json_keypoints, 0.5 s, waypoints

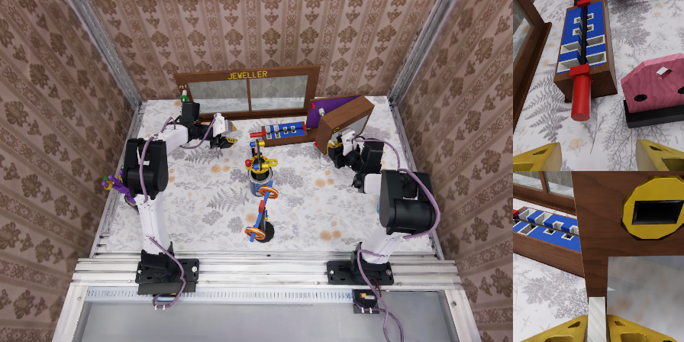R 420 -250 112, 80 50 -33, 54 -84 0, 8. L 477 107 107, 23 -86 -45, -96 -12 -26, 41. Camera -172 -22 947, 50 4 -86, 2 -100 -4
{"right": {"points": [324.3, -310.6, 152.4, 412.3, -238.3, 112.3, 427.3, -261.8, 112.3]}, "left": {"points": [449.5, 211.1, 160.4, 448.0, 103.6, 99.1, 506.4, 111.2, 114.7]}}

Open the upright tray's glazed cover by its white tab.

{"right": {"points": [310.3, -343.2, 152.1, 389.5, -262.4, 110.9, 402.4, -277.6, 110.7]}, "left": {"points": [449.6, 211.3, 160.5, 448.6, 103.8, 99.2, 506.0, 111.2, 114.5]}}
